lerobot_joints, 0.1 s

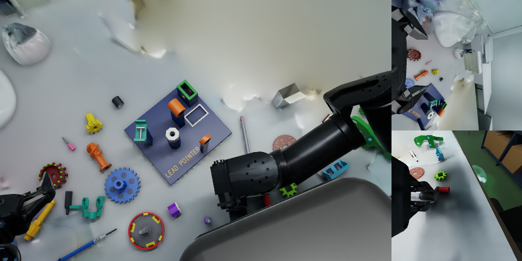R joints -45 -29 110 -107 47 18 94, 169 -129 22, -12 -44 -89, 19 87 -46, 23. L joints 25 16 28 -153 6 74 -37, 355 332 284, 79 -21 -58, -27 -96 -1, 107. Camera 164 42 907, 23 -9 -97, -36 -93 0
{"right_j1.pos": -44.6, "right_j2.pos": -29.4, "right_j3.pos": 110.1, "right_j4.pos": -107.2, "right_j5.pos": 47.1, "right_j6.pos": 18.0, "right_j7.pos": 93.8, "right_grip.pos": 22, "left_j1.pos": 25.0, "left_j2.pos": 16.3, "left_j3.pos": 28.5, "left_j4.pos": -153.3, "left_j5.pos": 6.5, "left_j6.pos": 73.8, "left_j7.pos": -36.8, "left_grip.pos": 100}

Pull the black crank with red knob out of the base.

{"right_j1.pos": -44.8, "right_j2.pos": -29.4, "right_j3.pos": 110.3, "right_j4.pos": -107.2, "right_j5.pos": 47.0, "right_j6.pos": 18.0, "right_j7.pos": 93.7, "right_grip.pos": 33, "left_j1.pos": 25.0, "left_j2.pos": 16.3, "left_j3.pos": 28.5, "left_j4.pos": -153.3, "left_j5.pos": 6.5, "left_j6.pos": 73.8, "left_j7.pos": -36.8, "left_grip.pos": 100}
